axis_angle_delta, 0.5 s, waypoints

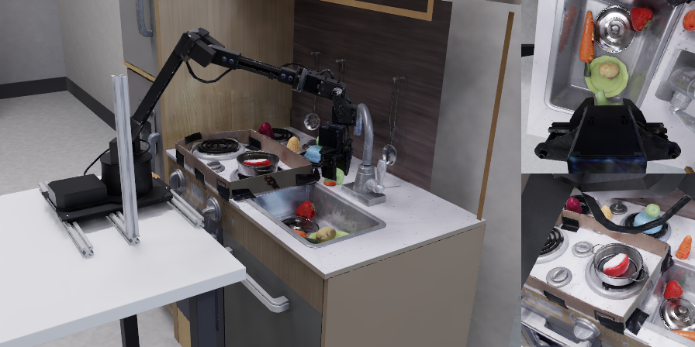R 321 -277 103, 0 -1 -100, 96 27 0, 32. Camera -386 -1137 558, 49 78 -39, 85 -53 0

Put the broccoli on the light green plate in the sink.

position: -0.3 -1.8 -8.0; rotation: 0.13 -0.06 0.99 3.6; gripper: 0.0
